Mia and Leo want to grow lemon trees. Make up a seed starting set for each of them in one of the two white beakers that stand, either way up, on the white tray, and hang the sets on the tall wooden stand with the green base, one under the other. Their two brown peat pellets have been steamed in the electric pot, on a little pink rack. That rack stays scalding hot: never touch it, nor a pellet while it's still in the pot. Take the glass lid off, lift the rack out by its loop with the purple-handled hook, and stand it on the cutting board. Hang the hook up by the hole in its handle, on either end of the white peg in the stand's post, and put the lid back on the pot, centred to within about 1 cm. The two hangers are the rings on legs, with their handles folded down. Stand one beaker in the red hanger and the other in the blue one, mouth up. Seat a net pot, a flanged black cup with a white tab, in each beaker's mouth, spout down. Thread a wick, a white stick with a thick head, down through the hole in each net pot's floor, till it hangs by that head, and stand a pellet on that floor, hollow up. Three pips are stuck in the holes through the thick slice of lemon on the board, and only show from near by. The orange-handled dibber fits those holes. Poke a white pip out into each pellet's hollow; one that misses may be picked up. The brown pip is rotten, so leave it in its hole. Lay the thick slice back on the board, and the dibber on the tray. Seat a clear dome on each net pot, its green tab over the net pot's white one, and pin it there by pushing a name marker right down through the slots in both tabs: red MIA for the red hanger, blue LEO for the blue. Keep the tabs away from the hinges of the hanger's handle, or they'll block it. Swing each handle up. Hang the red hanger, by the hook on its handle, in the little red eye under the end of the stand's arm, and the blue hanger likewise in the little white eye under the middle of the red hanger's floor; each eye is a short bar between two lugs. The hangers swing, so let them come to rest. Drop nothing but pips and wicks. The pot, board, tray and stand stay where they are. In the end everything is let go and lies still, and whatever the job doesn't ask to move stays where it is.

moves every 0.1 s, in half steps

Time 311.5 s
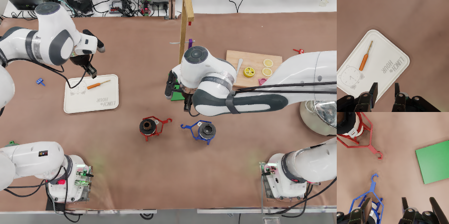C569 R520713344502600498518501598050e616597294 L409699374500600501572501431028e384594263

R594496533504498506500
R598496533504498506500
R604498535504498506500
R590496531504498506500
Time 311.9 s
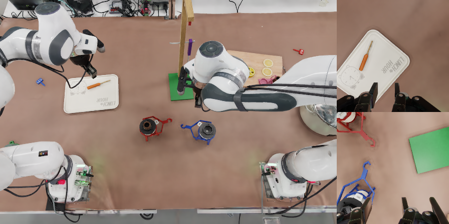C569 R532713348502600498516502599050e619595288 L409699374500600501572501431028e384594263

R592496531506498506500
R594496531506498506500
R602498535506498506500
R588498529504498506500
